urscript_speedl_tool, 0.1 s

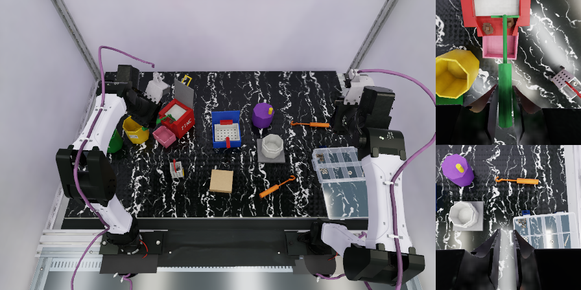R 340 664 471, 0 58 81, 100 0 0, 11. L -239 787 552, 31 88 37, 78 -1 -63, 16. Camera 952, -1 86 51, 100 1 0

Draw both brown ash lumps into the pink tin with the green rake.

speedl(in_tool([0.000, 0.000, 0.000, 0.00, 0.00, 0.00]), a=5) # right
rq_move(225) # right
speedl(in_tool([-0.022, -0.005, 0.006, 0.01, -0.07, -0.05]), a=5) # left
rq_move(255) # left
